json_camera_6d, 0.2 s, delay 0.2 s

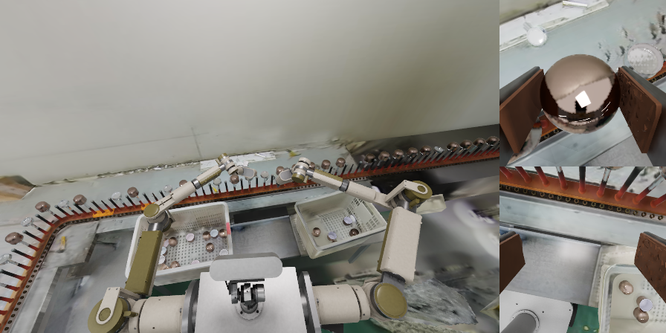R 198 89 1162, -11 36 93, 94 -26 22, 84. L -12 28 1262, 22 3 97, 95 20 -22, 52. Camera 1379, -3 -67 -74
{"right": {"position": [0.198, 0.089, 1.162], "rotation": [-0.322, -0.896, 0.305, 0.940, -0.264, 0.216], "gripper": 0.084}, "left": {"position": [-0.012, 0.028, 1.262], "rotation": [0.204, -0.979, -0.019, 0.954, 0.203, -0.222], "gripper": 0.052}}

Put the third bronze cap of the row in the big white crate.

{"right": {"position": [0.198, 0.089, 1.162], "rotation": [-0.323, -0.896, 0.305, 0.940, -0.265, 0.217], "gripper": 0.084}, "left": {"position": [-0.070, 0.028, 1.194], "rotation": [0.201, -0.979, 0.020, 0.958, 0.192, -0.215], "gripper": 0.042}}
